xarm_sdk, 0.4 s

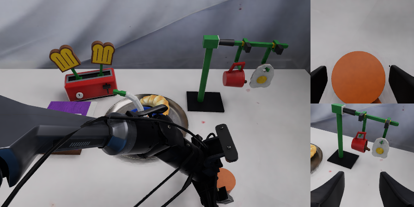R 270 -323 243, 91 24 -33, 28 -96 7, 41. L 237 -148 52, 1 -66 -75, -100 -2 1, 73. Camera 17 -5 497, 73 0 -68, -1 -100 -1
right.set_servo_cartesian([270.0, -323.3, 243.2, 167.7, -70.3, 28.0])
right.set_gripper_position(353)
left.set_servo_cartesian([237.5, -147.8, 51.6, 179.5, -41.0, -88.5])
left.set_gripper_position(626)

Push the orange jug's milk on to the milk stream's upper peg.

right.set_servo_cartesian([281.6, -316.0, 248.2, 168.5, -69.7, 31.3])
right.set_gripper_position(282)
left.set_servo_cartesian([237.9, -147.8, 51.4, 179.6, -41.0, -88.6])
left.set_gripper_position(283)
